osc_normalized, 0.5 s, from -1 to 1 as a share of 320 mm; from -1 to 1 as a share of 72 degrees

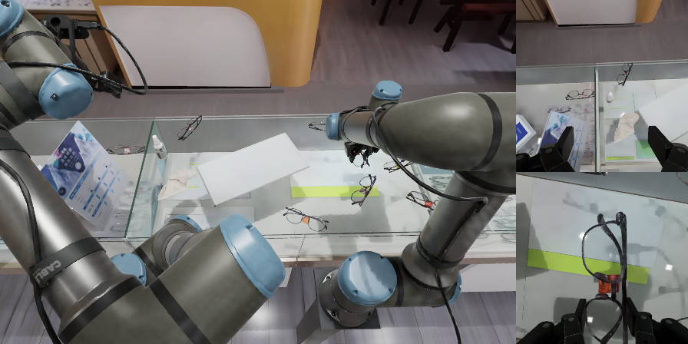R 477 -407 24, -1 0 -100, 18 -98 0, 49. L 380 343 420, 49 -1 -87, -2 -100 0, 88. Camera -196 -28 916, 57 -1 -82, -2 -100 0

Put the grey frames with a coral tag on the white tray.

[-0.001, 0.000, 0.088, 0.000, 0.000, 0.000, 0.81, 0.000, 0.000, 0.000, 0.000, 0.000, 0.000, -1.00]
